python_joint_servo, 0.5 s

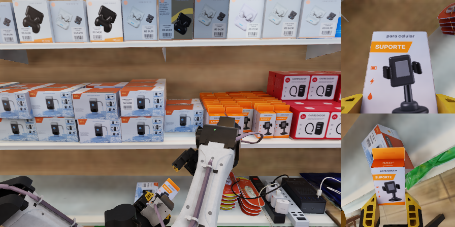R joints -22 62 85 -82 -33 22, 228 -223 227, 61 35 -71, -33 -71 -63, 88. L joints -71 93 40 53 -47 37, 255 -123 129, 92 -40 1, -31 -72 -62, 50. Camera -321 -173 577, 96 1 -26, 1 -100 0
right.servo_j([-0.377, 1.081, 1.491, -1.429, -0.571, 0.381])
right.gripper.move(0.088)
left.servo_j([-1.233, 1.631, 0.705, 0.920, -0.815, 0.654])
left.gripper.move(0.050)

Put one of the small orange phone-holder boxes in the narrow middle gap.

right.servo_j([-0.281, 1.075, 1.344, -1.298, -0.548, 0.451])
right.gripper.move(0.087)
left.servo_j([-1.304, 1.675, 0.766, 0.945, -0.828, 0.723])
left.gripper.move(0.010)
